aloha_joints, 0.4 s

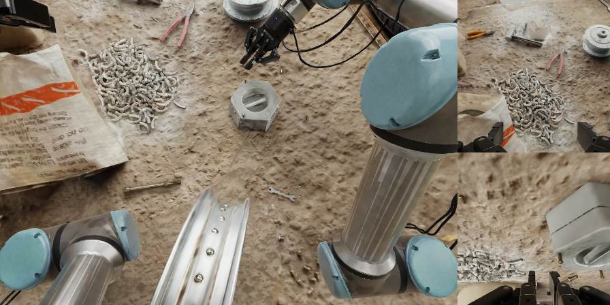R joints 96 -52 77 -81 -47 -134, 561 -45 129, -47 64 -61, -80 -59 0, 20. L joints -75 -54 -112 -74 82 -168, 382 343 450, 51 0 -86, 1 -100 1, 88. Camera 72 3 770, 29 0 -96, 2 -100 0
[-1.313, -0.942, -1.952, -1.295, 1.436, -2.924, 1.00, 1.669, -0.901, 1.339, -1.421, -0.822, -2.345, 0.23]

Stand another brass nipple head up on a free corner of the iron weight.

[-1.313, -0.942, -1.952, -1.295, 1.436, -2.924, 1.00, 1.757, -0.545, 0.898, -1.517, -0.903, -2.186, 0.22]
